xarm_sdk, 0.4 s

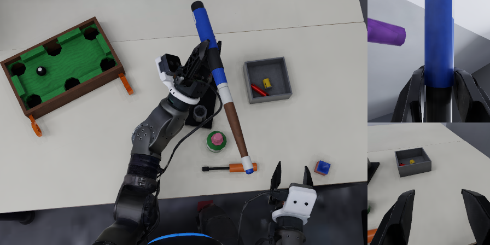R 182 -235 113, 93 -27 -26, -28 -96 1, 46. L 400 -86 256, 60 -55 58, -8 69 72, 27. Camera 75 -3 946, 26 -3 -96, -10 -100 0
right.set_servo_cartesian([181.9, -235.3, 113.0, 178.3, -74.8, -14.4])
right.set_gripper_position(475)
left.set_servo_cartesian([399.6, -85.6, 256.3, 51.1, 21.6, 31.2])
left.set_gripper_position(280)

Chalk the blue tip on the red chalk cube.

right.set_servo_cartesian([163.7, -279.5, 70.2, 176.7, -64.7, -19.5])
right.set_gripper_position(485)
left.set_servo_cartesian([399.6, -85.4, 256.4, 51.1, 21.7, 31.2])
left.set_gripper_position(0)
